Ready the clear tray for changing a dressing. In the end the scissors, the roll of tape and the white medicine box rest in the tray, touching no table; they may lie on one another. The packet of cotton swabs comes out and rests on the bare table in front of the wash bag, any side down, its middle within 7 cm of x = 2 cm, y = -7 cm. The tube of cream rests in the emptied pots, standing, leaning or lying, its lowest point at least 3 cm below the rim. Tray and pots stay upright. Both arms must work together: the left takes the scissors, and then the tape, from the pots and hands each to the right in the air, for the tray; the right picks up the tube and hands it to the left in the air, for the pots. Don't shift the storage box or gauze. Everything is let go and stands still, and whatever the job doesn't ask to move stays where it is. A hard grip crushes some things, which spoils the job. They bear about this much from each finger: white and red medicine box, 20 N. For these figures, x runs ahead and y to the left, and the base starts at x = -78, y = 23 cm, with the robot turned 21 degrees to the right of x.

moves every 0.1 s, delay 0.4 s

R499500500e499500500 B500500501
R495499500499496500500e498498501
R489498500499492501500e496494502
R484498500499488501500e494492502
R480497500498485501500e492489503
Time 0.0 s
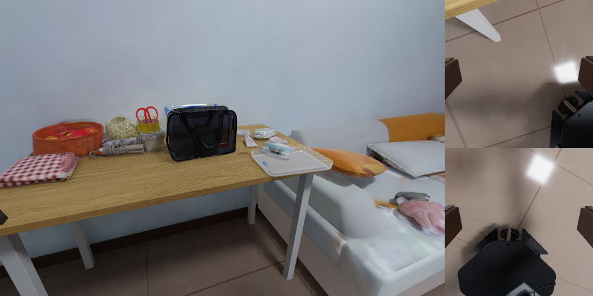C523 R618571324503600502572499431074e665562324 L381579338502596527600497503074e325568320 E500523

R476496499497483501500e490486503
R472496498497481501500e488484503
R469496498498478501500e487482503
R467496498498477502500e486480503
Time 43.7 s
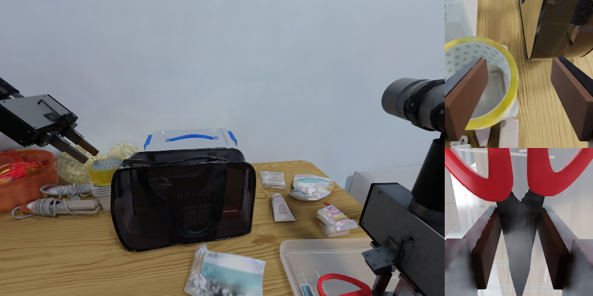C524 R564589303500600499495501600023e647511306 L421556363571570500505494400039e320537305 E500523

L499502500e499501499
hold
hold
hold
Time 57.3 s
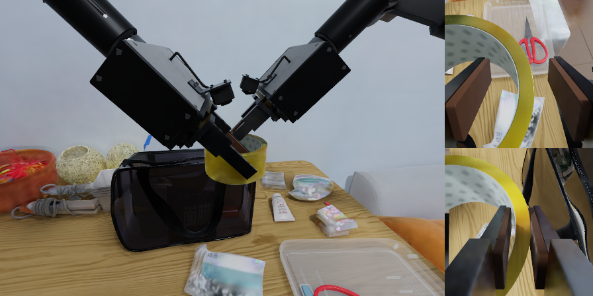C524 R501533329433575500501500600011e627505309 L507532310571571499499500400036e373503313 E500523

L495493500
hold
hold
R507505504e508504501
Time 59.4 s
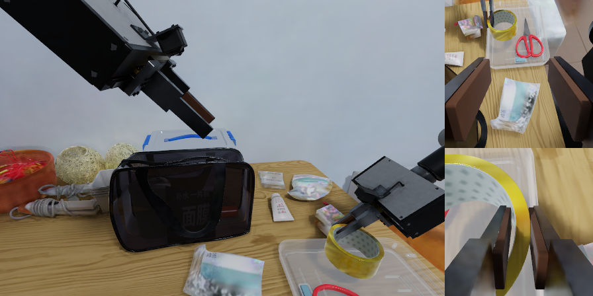C524 R559583333431572499500502600011e684542296 L495520310571571499499500400036e366503311 E500523

R500504501
R500504500
R500504500
R500504500
R500503500
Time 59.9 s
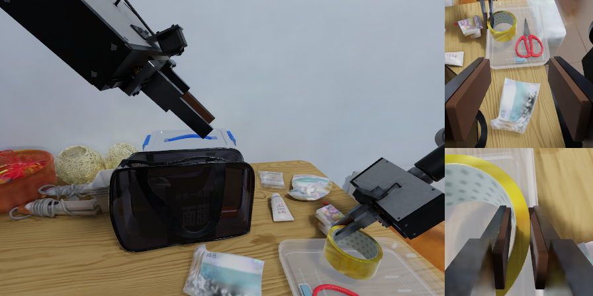C524 R559584333432573498501503600011e683542297 L495520310571571499499500400036e366503311 E500523

R500503500
R500503500
R500503500
R500503500
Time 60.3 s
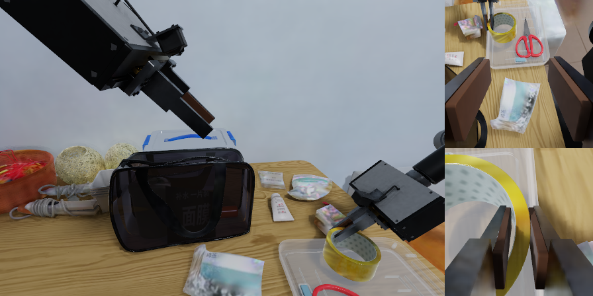C524 R559586333432573498501503600011e683543297 L495520310571571499499500400036e366503311 E500523

R500502500
R500502500
R500503500
R500503500e499496499
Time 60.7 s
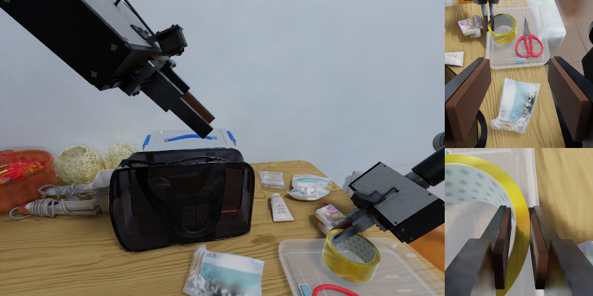C524 R558587333432573498501503600011e683543297 L495520310571571499499500400036e366503311 E500523

R500503500e499495499
R501502500
R500502500
hold
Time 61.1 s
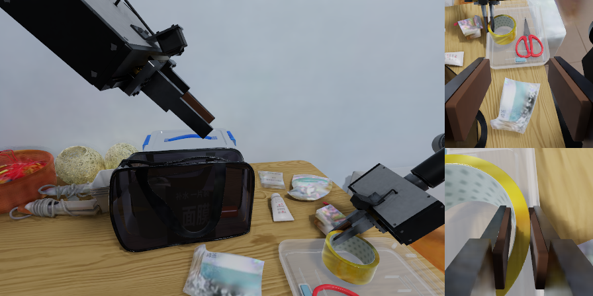C524 R558588333432573498501503600011e683543297 L495520310571571499499500400036e366503311 E500523

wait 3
R500500500500500499522
R500500500500500499522
R500500500500500500510
hold
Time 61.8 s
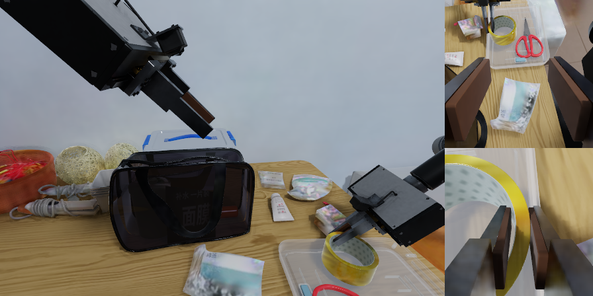C524 R559589333432573498501503600011e683542296 L495520310571571499499500400036e366503311 E500523

hold
hold
R508492500
R515484500
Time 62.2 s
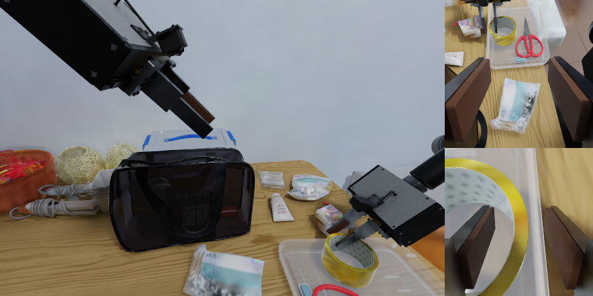C524 R558589333433574498501503600031e683542296 L495520310571571499499500400036e366503311 E500523

R514472504
R512463507
R500458511
R488456513
R491474507
R497493502
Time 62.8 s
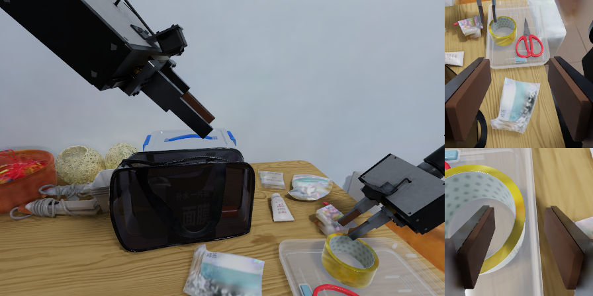C524 R564580334433574498500504600031e684540294 L495520310571571499499500400036e366503311 E500523

hold
hold
hold
R500501501499501500500e499500501
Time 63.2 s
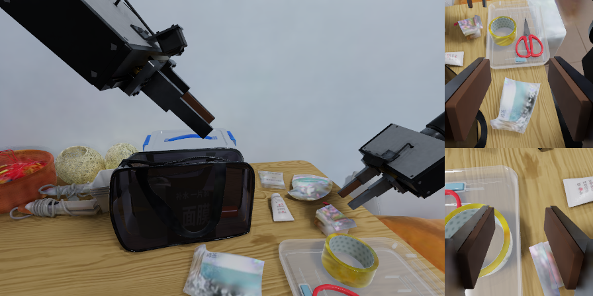C524 R562567338433574498500503600031e680534296 L495520310571571499499500400036e366503311 E500523

R498503504497503498500e495498504
R496505509495506496500e489496510
R494506514493508494500e483495514
R492508517491510492500e478493518
R490510520490513491500e473492521
R488512522490516489500e469492522
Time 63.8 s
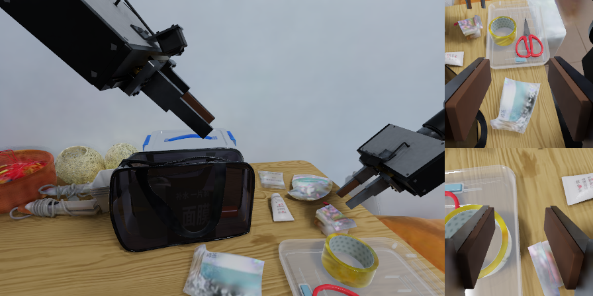C524 R561567339434575498504506600031e678534298 L495520310571571499499500400036e367503311 E500523

R487512522489518488500e464492523
R485512522489520488500e460492523
R484513522489521487500e457493523
R483513521490522487500e454494521
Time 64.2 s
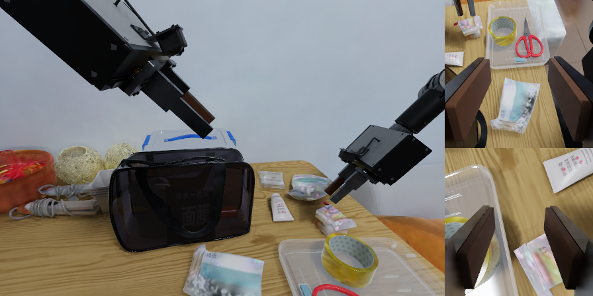C524 R558571347444583498523518595031e668531306 L495520310571571499499500400036e366503311 E500523

R482513520491524487500e453494519
R483513517492524486500e452495516
R483512514494524486500e452497514
R483511512496524488500e454499511
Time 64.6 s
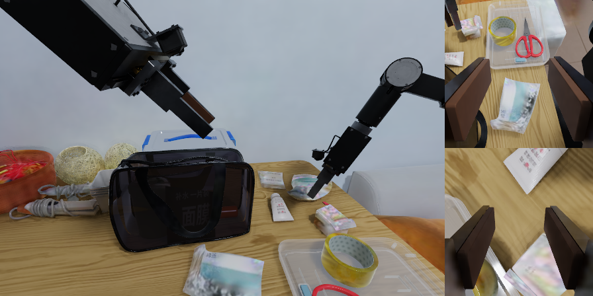C524 R552576357460592498556526579031e652527315 L495520311571571499499500400036e366503311 E500523

R484509509496523489500e457499508
R485508507497521489500e458500506
R486507505499519490500e462501504
R488506503499517492500e469501502
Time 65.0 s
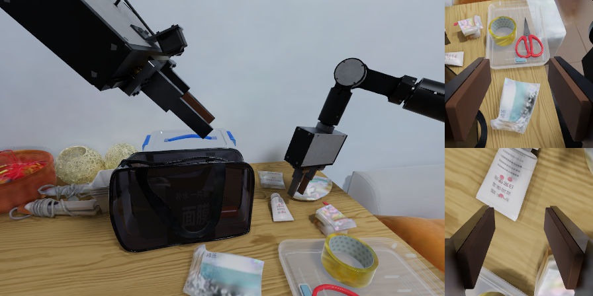C524 R546582365479598499585519549031e632525322 L495520311571571499499500400036e366503311 E500523

R491505502499513494500e475501501
R493504501500509496500e482501501
R496502500500506497500e490501500
Re496501500
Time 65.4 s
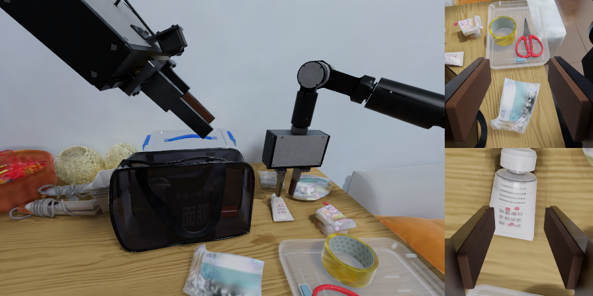C524 R540585368494600500598506519031e615525325 L495520311571571499499500400036e366503311 E500523

hold
hold
hold
hold
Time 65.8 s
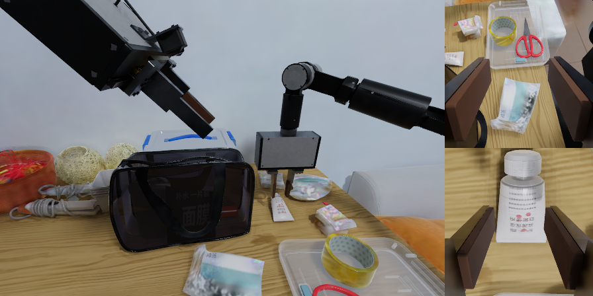C524 R538586368500600500600500507031e608526326 L495520311571571499499500400036e366503311 E500523

R500502500500500500523 L500500503494494500518
R501504500500500501523 L500500506489488500518
R501504500501500501507 L500500507488487500505
R501504499 L500500507487487500500
R501504499 L501499507487487500500
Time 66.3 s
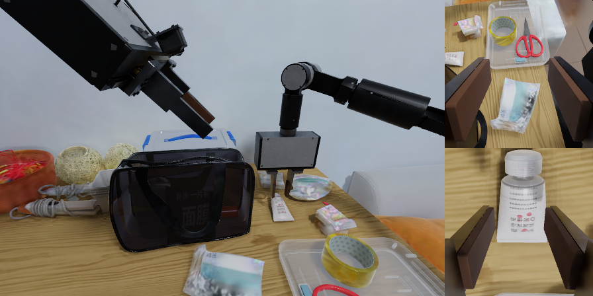C524 R538586368500600500600500506039e608526326 L495520311571571499501498400042e366502310 E500523

R502504500 L501499507487487500500
R501504500 L500500507487487500500
R500505500 L500500507487487500500
R500506499 L500499507487487499500
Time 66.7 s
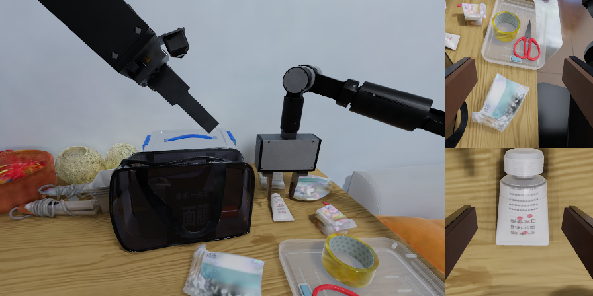C524 R538587368499600500600501507054e610526326 L495520314571571499521479405054e366501308 E500523

R501506499 L500499507487487499500
R501505499 L500500507487487500500
R500505499 L500500506488487500500
R500506500 L500500506488487500500
